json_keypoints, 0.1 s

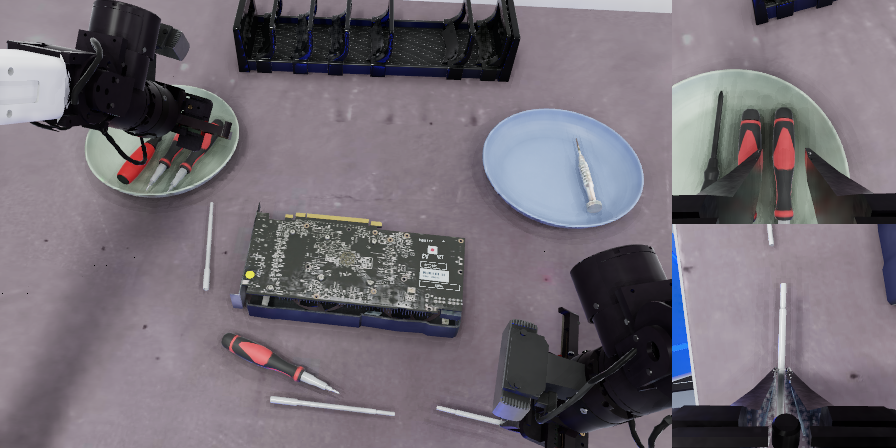R 182 -183 32, 5 39 -92, 99 -14 -1, 5. L 503 199 63, 61 -18 -78, -27 -96 1, 29. Camera -38 -41 621, 59 7 -81, 11 -99 0
{"right": {"points": [176.0, -230.4, 142.2, 169.3, -181.4, 32.1, 194.2, -184.9, 31.9]}, "left": {"points": [430.6, 220.8, 155.7, 496.5, 175.8, 62.8, 509.9, 222.9, 62.4]}}

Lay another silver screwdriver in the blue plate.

{"right": {"points": [176.8, -229.7, 143.4, 173.5, -179.6, 33.9, 193.3, -182.3, 33.9]}, "left": {"points": [430.6, 220.8, 155.7, 496.4, 175.6, 62.8, 510.0, 223.1, 62.4]}}
